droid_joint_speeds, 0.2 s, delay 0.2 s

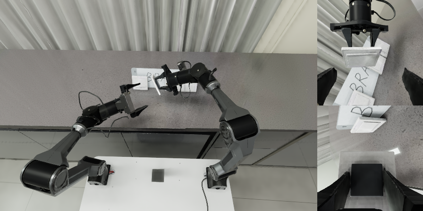R joints 22 94 -82 51 54 38, 351 -1 166, 25 77 -59, -49 -42 -76, 44. L joints -10 61 -33 78 -42 -18, 268 77 173, 60 -78 -19, -62 -29 -73, 97. Camera -176 -23 785, 54 3 -84, 3 -100 -1

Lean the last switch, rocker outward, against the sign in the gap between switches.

[0.01, -0.02, 0.02, 0.01, -0.02, 0.01, 1.00, -0.01, -0.01, -0.01, 0.02, 0.05, -0.02, 0.00]
